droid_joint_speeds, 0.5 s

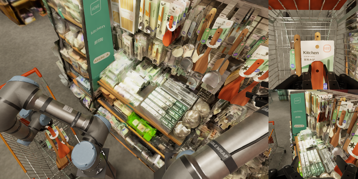R joints -147 -61 -100 -112 148 -94, 219 -415 1416, 69 49 -53, 57 -82 -1, 88. L joints -14 -150 -106 -19 89 29, 266 744 618, -1 -8 -100, 72 -69 5, 29. Camera -125 8 1884, 55 3 -84, 7 -100 1

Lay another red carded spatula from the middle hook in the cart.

[0.00, 0.00, 0.00, 0.00, 0.00, 0.00, 0.00, 0.00, -0.35, 0.14, 0.16, -0.01, 0.00, 1.00]
